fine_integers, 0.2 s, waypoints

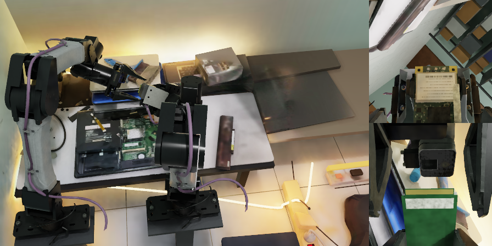R 325 -115 150, 73 64 -23, 59 -43 68, 29. L 330 -84 162, -27 -90 -34, 59 -44 68, 59. Camera -380 -131 952, 58 -8 -81, -12 -99 0
32466,-11527,14986,17943,16533,19288,2903,32989,-8399,16242,19323,4618,-7011,5879

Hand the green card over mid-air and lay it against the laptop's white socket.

32475,-11529,15010,17933,16532,19290,0,32941,-8494,16496,19254,4571,-7027,5750
